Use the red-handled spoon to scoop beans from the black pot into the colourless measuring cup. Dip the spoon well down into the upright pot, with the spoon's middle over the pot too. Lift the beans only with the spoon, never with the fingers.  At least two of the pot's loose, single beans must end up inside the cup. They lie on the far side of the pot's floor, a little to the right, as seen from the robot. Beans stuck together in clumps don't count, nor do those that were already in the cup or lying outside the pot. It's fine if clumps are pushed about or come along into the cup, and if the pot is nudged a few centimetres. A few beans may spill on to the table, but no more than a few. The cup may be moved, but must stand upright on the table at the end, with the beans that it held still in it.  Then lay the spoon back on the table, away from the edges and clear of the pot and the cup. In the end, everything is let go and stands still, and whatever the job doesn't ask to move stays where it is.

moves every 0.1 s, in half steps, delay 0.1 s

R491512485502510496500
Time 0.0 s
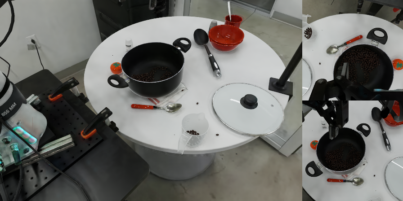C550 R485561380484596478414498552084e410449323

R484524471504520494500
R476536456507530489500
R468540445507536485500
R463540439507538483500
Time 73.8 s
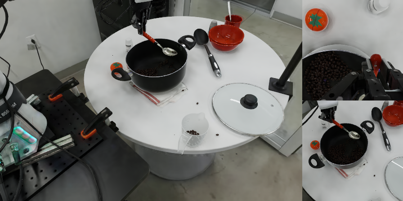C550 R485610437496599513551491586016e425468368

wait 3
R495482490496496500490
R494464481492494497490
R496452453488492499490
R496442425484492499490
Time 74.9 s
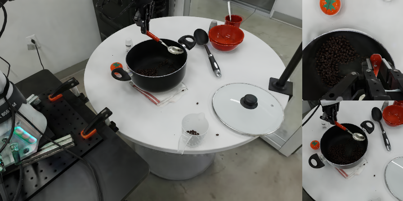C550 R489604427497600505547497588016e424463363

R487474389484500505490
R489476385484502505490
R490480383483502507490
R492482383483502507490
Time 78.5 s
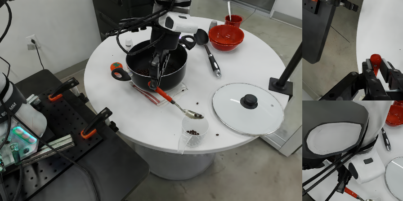C550 R497607353475591466532541586016e432460351

R500496496
hold
hold
hold
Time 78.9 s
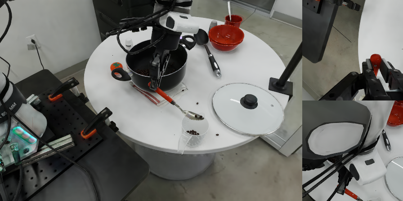C550 R497607352475590465532542585016e433460351

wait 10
R498500496496496506490
R499500488491492513490
R503500484484488519490
R511504483480488522490
R517508483478486524490
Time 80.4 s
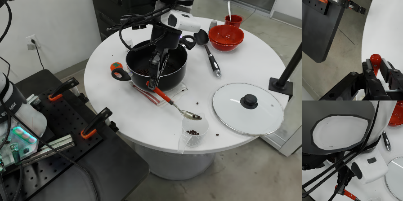C550 R495605351470588462526546585016e433461352

R519512488476486526490
R521514490473486530490
R523516494471486532490
R526516496469484534490
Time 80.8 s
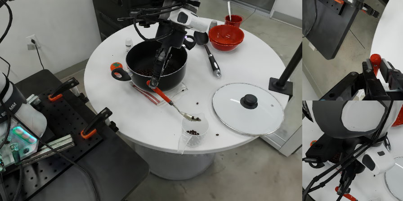C550 R495603349462579452514557581016e436466358

R528516498469484536490
R530518500467484537490
R532520503467486539490
R532522505465484541490
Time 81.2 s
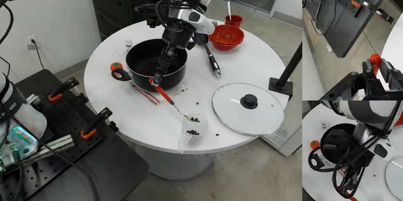C550 R497601349453564439497568573016e442475367

R530524506465484541490
R525528508463482541490
R521528508463480541490
R517530507465478541490
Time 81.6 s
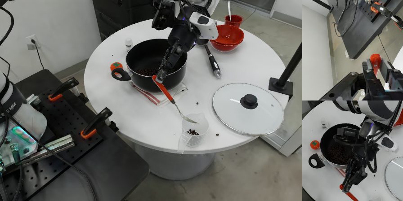C550 R499599350448542426478577560016e448489375

R511530507465476541490
R510532505475482530490
R510534503484488519490
R510530499493494509490
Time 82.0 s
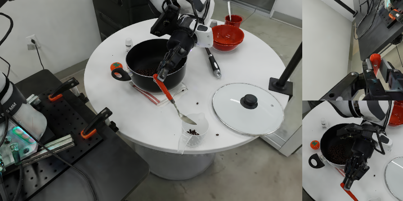C550 R499600351451521416459580544016e451502381

R508524499498498506490
R506520498
R504520498
R502522496
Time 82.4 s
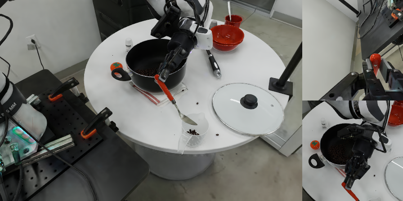C550 R500600351452519415456579542016e452505382

R500520496
R500514498
R500506500
hold
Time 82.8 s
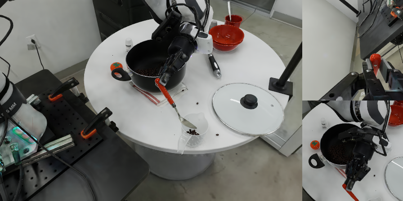C550 R500603350451518414455579542016e453508382

R500496504
R500494502
R498496500
R498496500
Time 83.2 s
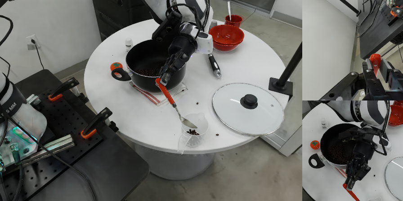C550 R501603351452518414455579542016e453508382

R496496498
R496496500
R496498500
R496498500
R496498500
R496498498
R496498498
R496498498
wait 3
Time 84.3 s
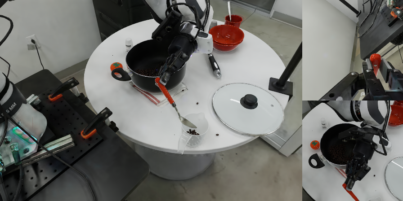C550 R500603351451518415455579542016e453507381

hold
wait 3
R502480498507498493490
R502456496513498487490
R499436514524496476490
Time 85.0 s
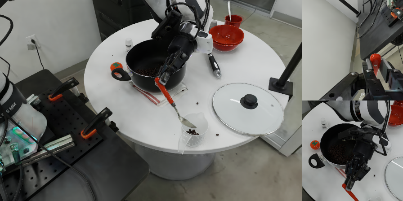C550 R500602351452519415455579543016e452505381

R493424532533496469490
R485436557535496467490
R476452574533496469490
R473474584531498470490
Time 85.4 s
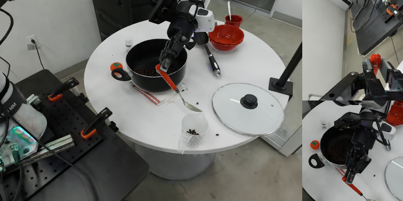C550 R501593356457536417464577552016e447491377

R473490590528500472490
R476498594528500474490
R478500597528502474490
R484502569522504482490
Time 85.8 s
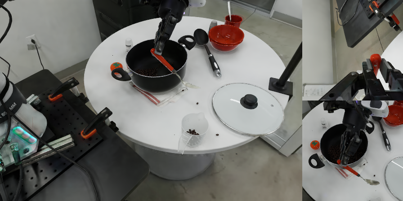C550 R498589370466552422472573562016e439480374

R486500569522504482490
R488500575524504480490
R487498589528504476490
R486498569522504482490
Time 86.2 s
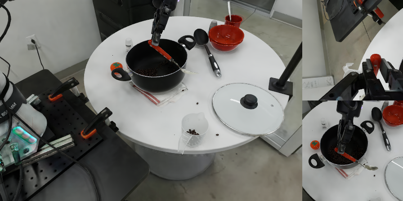C550 R497589381472563428478569569016e435476373

R484494573522502482490
R486496577524502482490
R484496591526504478490
R486498569521504484490
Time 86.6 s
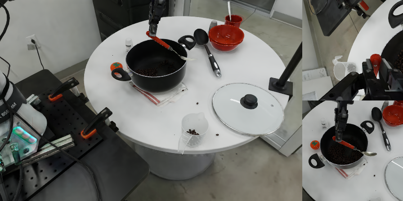C550 R495587393480573435483563576016e431472371

R486498573521504484490
R488502577524504482490
R488504591526504480490
R488504571519504486490
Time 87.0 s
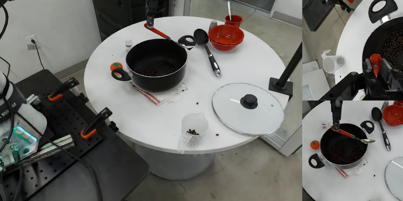C550 R494587404488581442487556582016e428469369

R488506573519504486490
R491512580521504484490
R492514592526502480490
R492512572519502486490
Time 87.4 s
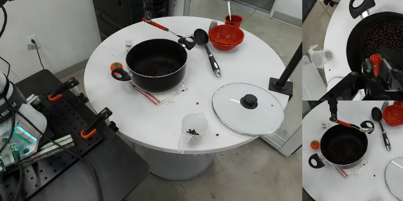C550 R492587416496587451491549587016e425468369

R490516571519502486490
R494520578519504486490
R495526588521504484490
R496522568517504487490
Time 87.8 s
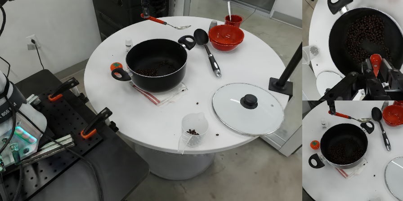C550 R491588427503591460494541591016e423468370

R498532570515502487490
R504540577515502485490
R505550589517502483490
R506544571513502487490
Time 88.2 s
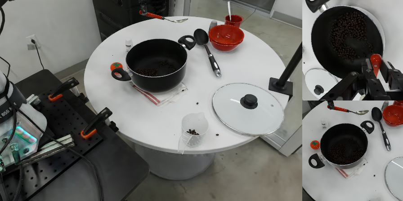C550 R489591438510594468495532595016e421469371

R510548573511502487490
R514550579513502487490
R516554594515502485490
R516546576511502487490
